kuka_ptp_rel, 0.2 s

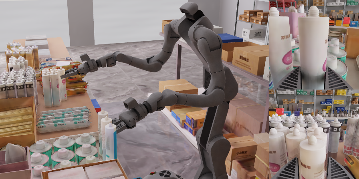R joints -44 -22 5 -106 24 -38 -6, 761 -359 176, 96 -6 -26, -6 -100 0, 59. L joints 64 14 -7 -117 -21 28 21, 647 417 114, 91 32 -25, 33 -94 0, 47. Base. Camera 915 1751 825, -28 -90 -34, -95 30 0

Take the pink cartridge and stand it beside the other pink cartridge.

R: PTP_REL {A1 0.21, A2 0.00, A3 -0.05, A4 0.22, A5 -0.02, A6 0.06, A7 0.03}
R: GRIP(58.6)
L: GRIP(33.7)
